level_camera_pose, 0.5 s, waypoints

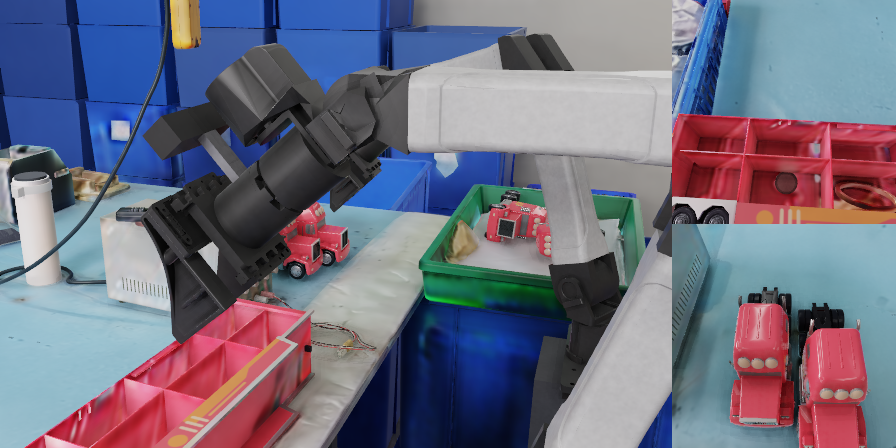R 13 366 1256, -68 70 21, 31 2 95, 73. L -116 280 596, -71 66 25, 33 0 94, 74. Camera 507, 0 31 95, 100 0 0
R503591564432570521531502595073 L471570399429566525533500594074

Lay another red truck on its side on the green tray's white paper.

R488591582430568522531501595074 L471570399430567525533500594074
